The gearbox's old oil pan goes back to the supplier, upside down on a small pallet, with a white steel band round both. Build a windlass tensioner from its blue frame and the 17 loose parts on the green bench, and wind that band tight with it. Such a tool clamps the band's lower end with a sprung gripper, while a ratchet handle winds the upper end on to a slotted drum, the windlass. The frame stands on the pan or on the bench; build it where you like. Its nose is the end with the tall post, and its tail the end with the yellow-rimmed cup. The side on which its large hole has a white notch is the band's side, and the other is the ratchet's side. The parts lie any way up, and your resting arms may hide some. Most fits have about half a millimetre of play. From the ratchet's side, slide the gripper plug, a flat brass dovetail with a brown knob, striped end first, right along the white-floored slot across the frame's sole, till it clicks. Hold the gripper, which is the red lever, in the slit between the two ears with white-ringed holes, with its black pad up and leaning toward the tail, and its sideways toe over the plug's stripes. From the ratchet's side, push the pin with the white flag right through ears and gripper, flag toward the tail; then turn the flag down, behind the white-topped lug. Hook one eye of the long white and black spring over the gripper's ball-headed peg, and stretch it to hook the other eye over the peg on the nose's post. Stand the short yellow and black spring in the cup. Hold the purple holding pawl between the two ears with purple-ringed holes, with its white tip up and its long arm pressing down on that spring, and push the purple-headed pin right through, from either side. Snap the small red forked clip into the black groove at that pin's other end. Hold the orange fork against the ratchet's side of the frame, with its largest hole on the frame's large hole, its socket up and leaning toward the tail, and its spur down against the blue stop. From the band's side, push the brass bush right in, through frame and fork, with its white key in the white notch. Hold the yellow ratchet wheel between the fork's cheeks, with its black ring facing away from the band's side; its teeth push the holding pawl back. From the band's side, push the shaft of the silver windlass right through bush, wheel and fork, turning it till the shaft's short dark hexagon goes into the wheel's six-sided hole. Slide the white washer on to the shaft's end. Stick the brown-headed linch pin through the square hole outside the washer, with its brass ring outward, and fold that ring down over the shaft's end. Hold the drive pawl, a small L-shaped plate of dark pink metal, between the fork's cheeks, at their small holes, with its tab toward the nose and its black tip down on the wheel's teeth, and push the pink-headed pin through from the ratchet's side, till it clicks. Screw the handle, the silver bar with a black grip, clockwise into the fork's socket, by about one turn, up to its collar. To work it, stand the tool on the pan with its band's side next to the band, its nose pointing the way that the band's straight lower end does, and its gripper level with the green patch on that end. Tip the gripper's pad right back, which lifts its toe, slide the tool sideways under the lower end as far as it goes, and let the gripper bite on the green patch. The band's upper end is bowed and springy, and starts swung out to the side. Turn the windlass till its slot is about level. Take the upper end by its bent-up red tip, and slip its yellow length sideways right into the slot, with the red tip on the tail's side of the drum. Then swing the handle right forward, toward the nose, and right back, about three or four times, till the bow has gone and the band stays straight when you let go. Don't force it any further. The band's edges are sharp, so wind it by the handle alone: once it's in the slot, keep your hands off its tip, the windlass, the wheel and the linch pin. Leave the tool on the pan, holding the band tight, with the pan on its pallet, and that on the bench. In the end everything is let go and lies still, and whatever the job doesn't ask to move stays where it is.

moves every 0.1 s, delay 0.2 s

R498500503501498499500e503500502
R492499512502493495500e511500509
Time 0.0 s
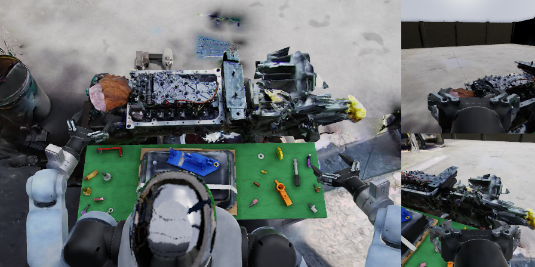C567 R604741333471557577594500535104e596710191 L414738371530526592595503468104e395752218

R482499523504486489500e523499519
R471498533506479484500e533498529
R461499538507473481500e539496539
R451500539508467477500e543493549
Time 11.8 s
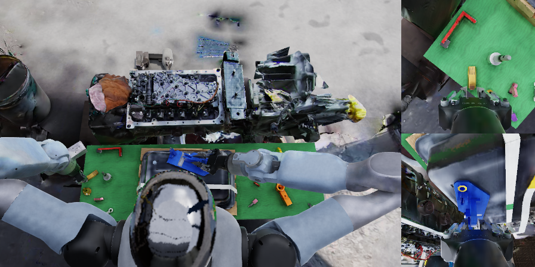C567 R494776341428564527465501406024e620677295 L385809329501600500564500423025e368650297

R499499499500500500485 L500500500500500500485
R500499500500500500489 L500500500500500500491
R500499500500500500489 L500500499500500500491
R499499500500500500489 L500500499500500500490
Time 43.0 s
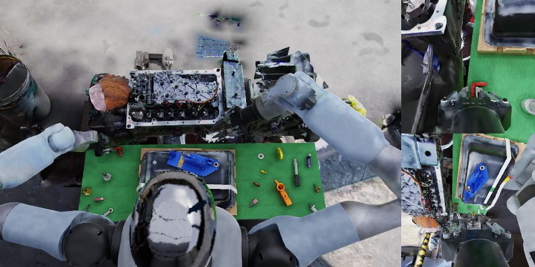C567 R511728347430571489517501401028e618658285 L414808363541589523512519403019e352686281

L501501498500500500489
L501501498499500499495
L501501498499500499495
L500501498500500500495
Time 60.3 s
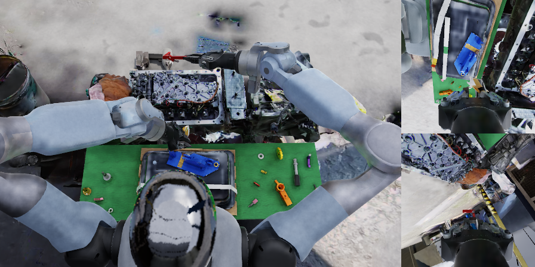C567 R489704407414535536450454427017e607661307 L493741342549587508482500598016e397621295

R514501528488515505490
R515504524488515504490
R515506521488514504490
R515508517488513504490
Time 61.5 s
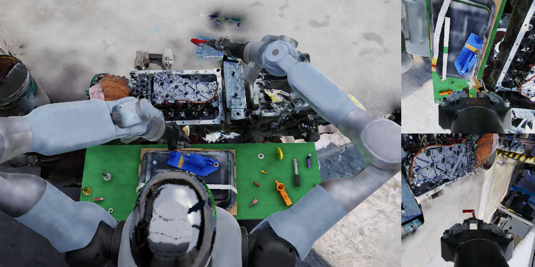C567 R510717427439553559437423504017e606660308 L493741342549587508482500598016e397621295

R510519484484510503490
R509520481484510503490
R507521477484509503490
R505520473484509503490
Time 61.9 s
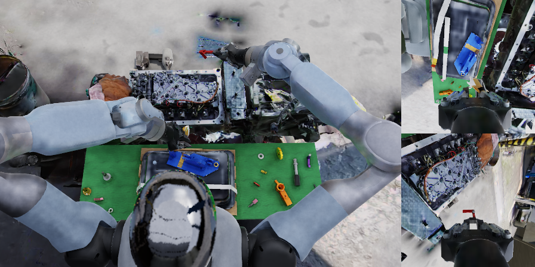C567 R515726421446565554442425532017e607660307 L493741342549587508482500598016e397621295

R504519470483509503490
R501517467483507504490
R499516466484506504490
R500510477490504502490
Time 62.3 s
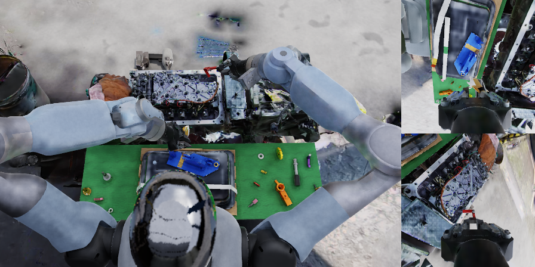C567 R517734409449574543452434557017e609660305 L493741342549587508482500598016e397621295

R497508476491504502490
R496509469487505503490
R496509472489503503490
R495507473490503503490
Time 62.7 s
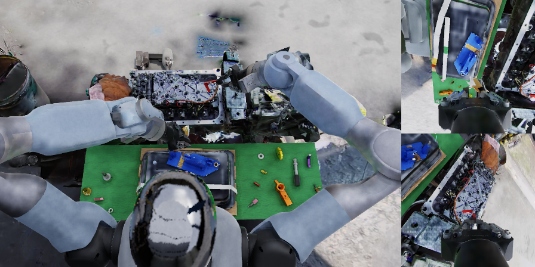C567 R518739398449579533459444572017e610661303 L493741342549587508482500598016e397621295

R494507467487504503490
R493506469489503503490
R493503470489503504490
R491503465487504504490
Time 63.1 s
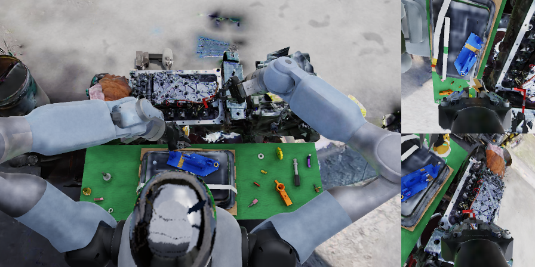C567 R516741387447582523465454582017e612662300 L493741342549587508482500598016e397621295

R491503467489503504490
R489501466489502504490
R489499464488502504490
R488498465489502505490
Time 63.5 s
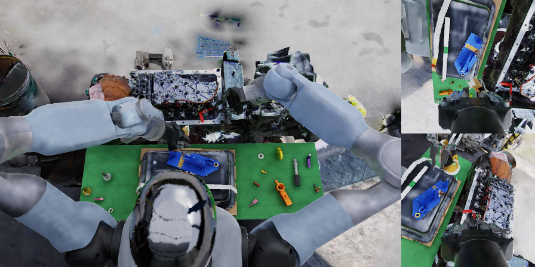C567 R513743373443581512473468591017e615663298 L493741342549587508482500598016e397621295

R488496466489502505490
R487496464488502505490
R486495464488502505490
R487494464489501506490
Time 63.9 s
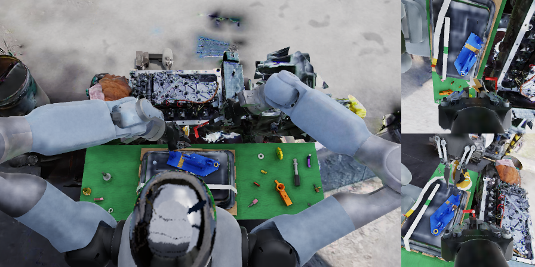C567 R509741359438578500478483596017e617665295 L493741342549587508482500598016e397621295

R488493467490501505490
R490494473492501504490
R491495478494500503490
R493496484495500503490
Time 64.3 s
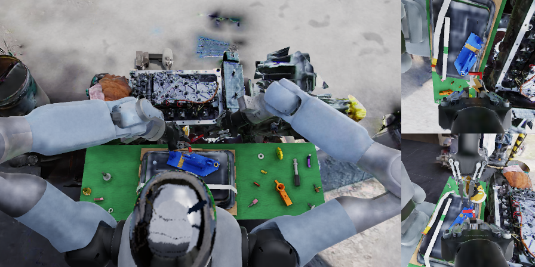C567 R505739347432573491482495598017e619667292 L493741342549587508482500598016e397621295

R492502490
R492506494
R492507495
R493506495
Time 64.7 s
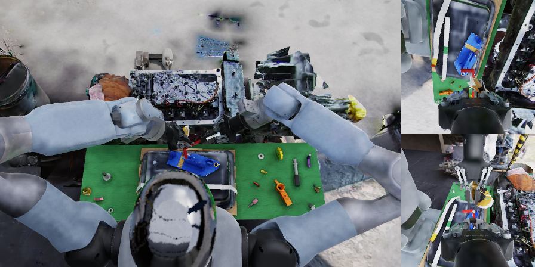C567 R502739343430571488482499598017e619668291 L493741342549587508482500598016e397621295

R494505496
R494504496
R495504496
R495504496
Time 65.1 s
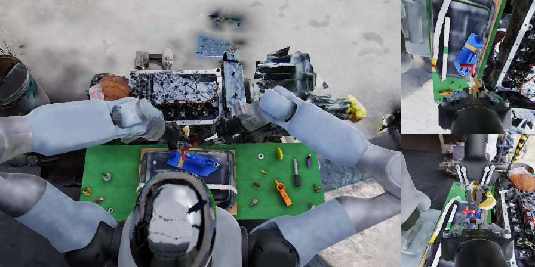C567 R500741343430571488482499598017e619668293 L493741342549587508482500598016e397621295

R495504497
R496503497
R498501497
R499500497
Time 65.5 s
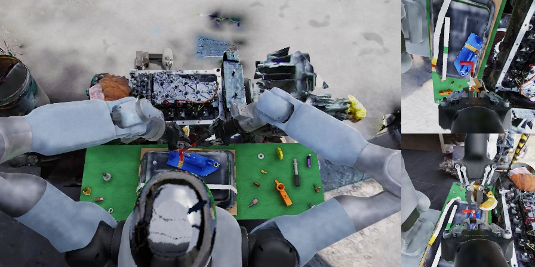C567 R499742342430571488482499598017e618668294 L493741342549587508482500598016e397621295

R499500498
R499500498
R499500498
R499500498
R499500498
R499500498
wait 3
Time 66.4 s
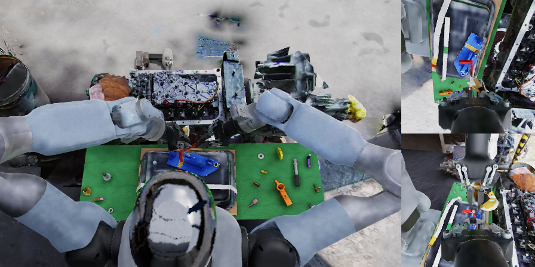C567 R499742342431571488482499598017e618668294 L493741342549587508482500598016e397621296

hold
L503504500501499501500
L505508500501498501500
L505509497
L503506497500499500500
L503506498
